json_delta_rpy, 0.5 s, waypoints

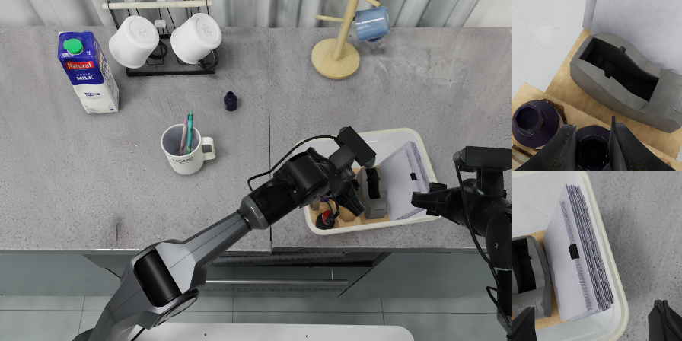R 269 -321 222, 61 -6 -79, -8 -100 1, 60. L 332 -173 119, 35 -50 -79, -81 -58 1, 17. Camera -3 8 849, 44 0 -90, 1 -100 1

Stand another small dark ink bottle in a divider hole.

{"right": {"position": {"x": -0.8, "y": 0.4, "z": 0.4}, "rotation": {"roll": 0.7, "pitch": 0.0, "yaw": -0.4}, "grip": 0.59}, "left": {"position": {"x": 2.0, "y": -2.0, "z": -18.0}, "rotation": {"roll": 1.9, "pitch": 1.1, "yaw": 0.0}, "grip": 0.00}}
